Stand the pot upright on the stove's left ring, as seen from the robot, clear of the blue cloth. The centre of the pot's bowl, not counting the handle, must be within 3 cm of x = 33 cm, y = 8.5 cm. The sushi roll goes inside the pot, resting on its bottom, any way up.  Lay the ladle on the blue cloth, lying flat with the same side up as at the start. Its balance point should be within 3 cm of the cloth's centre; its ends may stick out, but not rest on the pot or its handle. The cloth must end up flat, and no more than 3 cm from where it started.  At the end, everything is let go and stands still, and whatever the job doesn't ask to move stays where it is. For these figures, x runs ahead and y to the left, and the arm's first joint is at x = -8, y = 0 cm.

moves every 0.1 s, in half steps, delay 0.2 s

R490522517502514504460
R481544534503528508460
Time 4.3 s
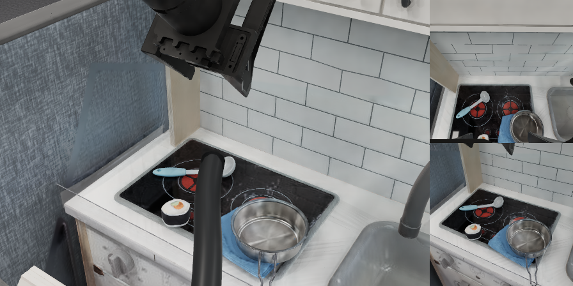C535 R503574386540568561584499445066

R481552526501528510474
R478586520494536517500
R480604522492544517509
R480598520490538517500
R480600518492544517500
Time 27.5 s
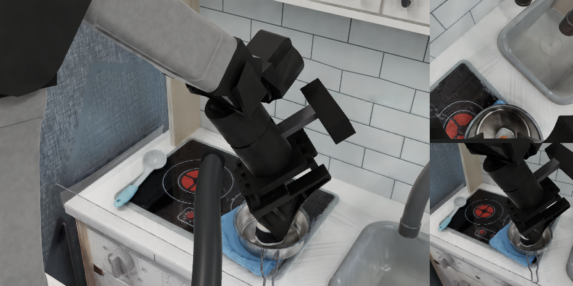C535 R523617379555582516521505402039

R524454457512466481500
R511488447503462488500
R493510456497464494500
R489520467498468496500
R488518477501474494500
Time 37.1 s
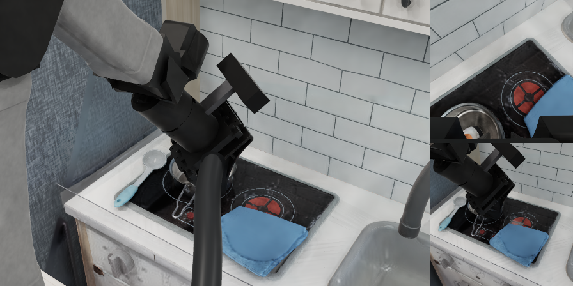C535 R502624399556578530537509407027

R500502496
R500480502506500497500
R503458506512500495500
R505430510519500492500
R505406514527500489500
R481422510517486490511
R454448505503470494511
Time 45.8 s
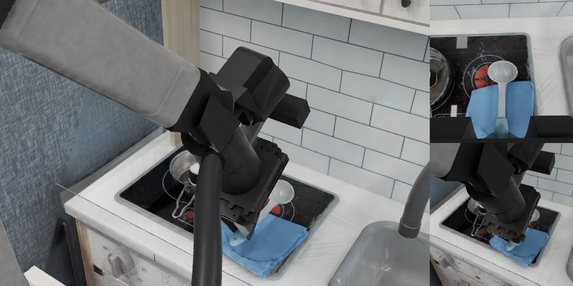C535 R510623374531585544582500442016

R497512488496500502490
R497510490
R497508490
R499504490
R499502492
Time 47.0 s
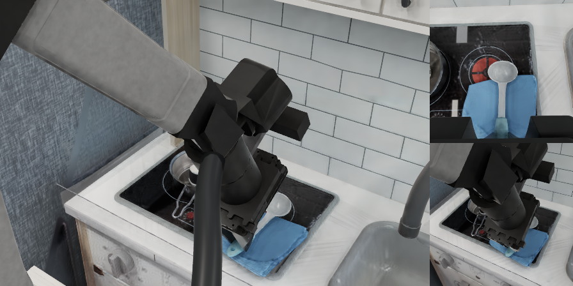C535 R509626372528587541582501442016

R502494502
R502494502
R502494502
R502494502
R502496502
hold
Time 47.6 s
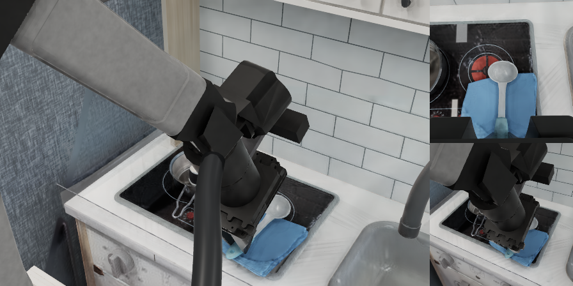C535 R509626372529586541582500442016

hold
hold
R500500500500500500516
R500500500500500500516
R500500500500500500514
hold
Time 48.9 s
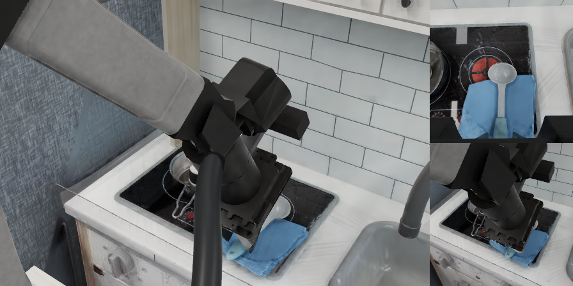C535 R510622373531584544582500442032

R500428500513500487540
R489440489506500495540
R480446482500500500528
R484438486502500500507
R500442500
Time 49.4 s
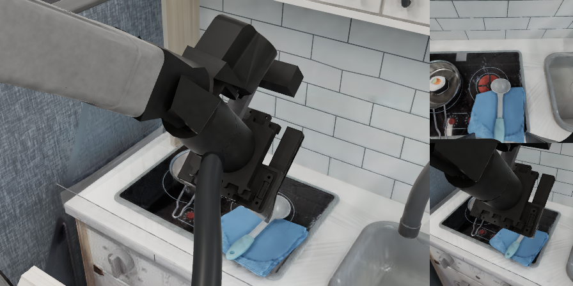C535 R509610371537578550582498442075

R509454511506500495500
R509474511
R505486508
R505486508
R505486508
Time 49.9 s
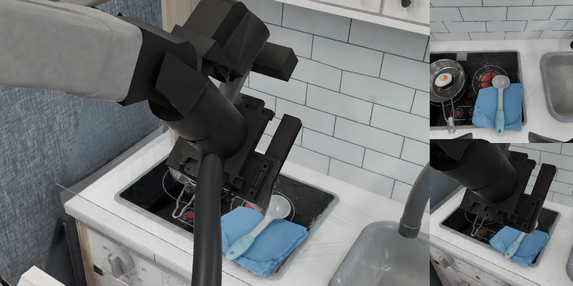C535 R508604370538577551581498442074

R505488508
R503494506
hold
R498504500
R498506500
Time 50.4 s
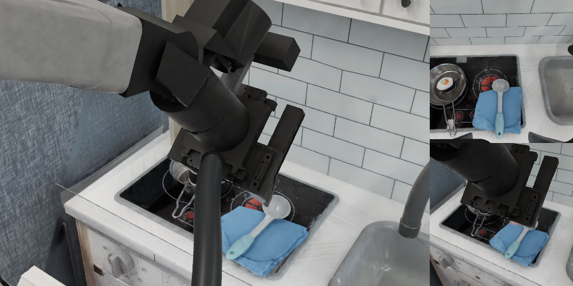C535 R509602371539576552581498442074

hold
hold
hold
hold
hold
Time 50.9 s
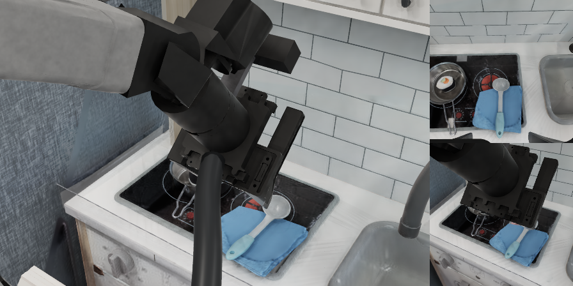C535 R509603371538577551581498442074

hold
hold
hold
hold
hold
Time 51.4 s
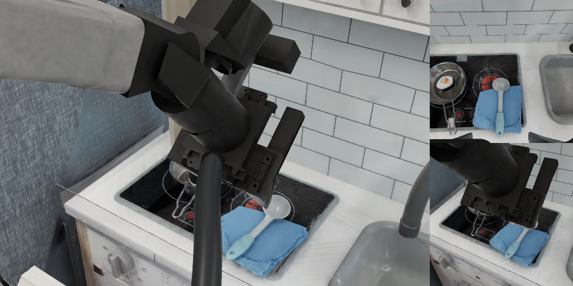C535 R509603371538577551581498442074

hold
hold
hold
hold
hold
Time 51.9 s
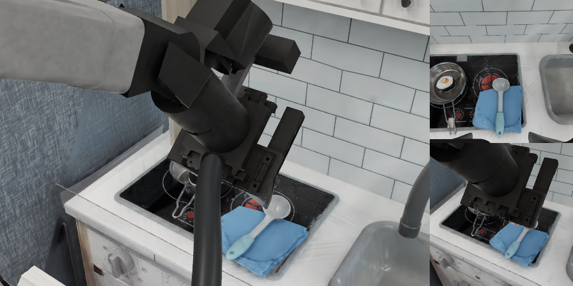C535 R509603371538577551581498442074

done
